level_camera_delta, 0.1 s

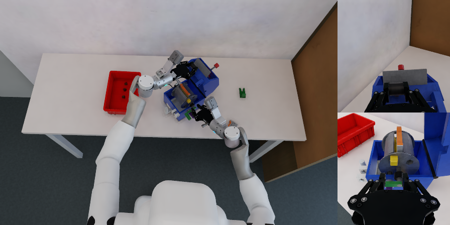R 140 1110 507, -50 47 73, 82 0 57, 29. L 120 964 648, 80 25 55, 57 0 -82, 26. Camera 1267, 1 92 40, 100 -1 0

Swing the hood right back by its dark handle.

R500500500500500500501 L526497518500500501474
